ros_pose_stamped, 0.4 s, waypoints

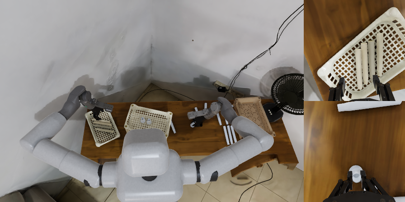R 357 -319 33, -7 42 -91, 98 18 0, 16. L 408 314 121, -3 -17 -98, -98 19 0, 55. Camera -84 2 1246, 46 -3 -89, -3 -100 1
right_pose: {position: {x: 0.3571, y: -0.3195, z: 0.0331}, orientation: {x: -0.623, y: -0.751, z: -0.140, w: 0.166}}
right_gripper: {position: 0.0157}
left_pose: {position: {x: 0.4078, y: 0.3143, z: 0.1211}, orientation: {x: 0.633, y: -0.769, z: 0.056, w: 0.067}}
left_gripper: {position: 0.0547}

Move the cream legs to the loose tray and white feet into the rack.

right_pose: {position: {x: 0.3943, y: -0.2456, z: 0.1332}, orientation: {x: -0.629, y: -0.739, z: -0.183, w: 0.157}}
right_gripper: {position: 0.0000}
left_pose: {position: {x: 0.4078, y: 0.3144, z: 0.1210}, orientation: {x: 0.633, y: -0.769, z: 0.056, w: 0.067}}
left_gripper: {position: 0.0557}
